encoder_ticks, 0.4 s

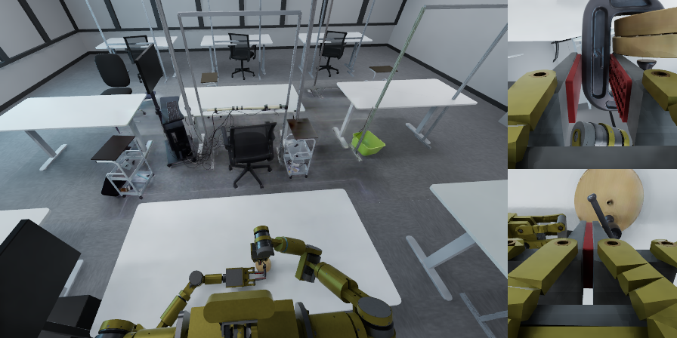R joints -44 107 -158 101 46 -125 -87, 337 -81 151, 1 0 -100, 2 -100 0, 0. L joints -81 -95 127 -98 -70 54 -87, 296 -95 61, 2 -99 -11, 98 0 21, 21. Camera -55 -27 1261, 70 -5 -72, -7 -100 0
1549,3263,251,3198,2571,625,1061,0,1130,967,3493,934,1249,2660,1063,21

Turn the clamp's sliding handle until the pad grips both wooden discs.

1520,3187,270,3321,2591,578,1082,0,1129,970,3496,929,1254,2663,1053,0
